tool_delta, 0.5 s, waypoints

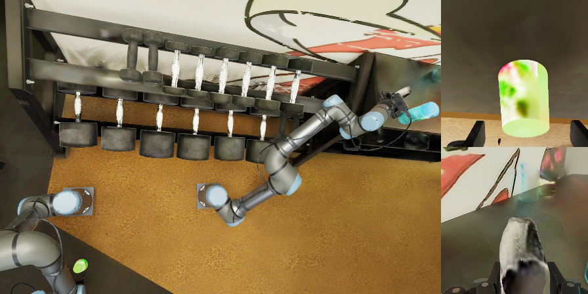R 1139 960 469, 82 27 51, 53 0 -85, 48. L -361 1681 -393, 23 79 57, -92 -1 39, 84. Camera 1757, 25 95 19, 97 -26 0

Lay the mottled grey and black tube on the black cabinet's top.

R492500511500499500460 L501499524500500500499
